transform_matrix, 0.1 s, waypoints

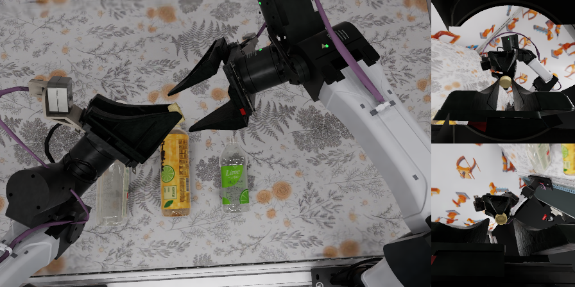R 317 11 279, -16 91 -39, -72 -38 -58, 60. L 309 38 285, 60 -75 29, -58 -16 79, 30. Camera 166 -17 777, 18 -2 -98, -7 -100 1
right matrix: 0.671 -0.724 -0.161 0.317 -0.190 -0.378 0.906 0.011 -0.717 -0.577 -0.392 0.279; gripper: 0.060
left matrix: 0.546 -0.584 0.600 0.309 0.645 -0.165 -0.747 0.038 0.535 0.795 0.287 0.285; gripper: 0.030

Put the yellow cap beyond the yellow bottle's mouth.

right matrix: 0.833 -0.542 -0.113 0.300 -0.286 -0.596 0.750 -0.089 -0.474 -0.592 -0.652 0.269; gripper: 0.067
left matrix: 0.641 -0.439 0.630 0.330 0.416 -0.491 -0.766 0.047 0.645 0.753 -0.132 0.215; gripper: 0.000
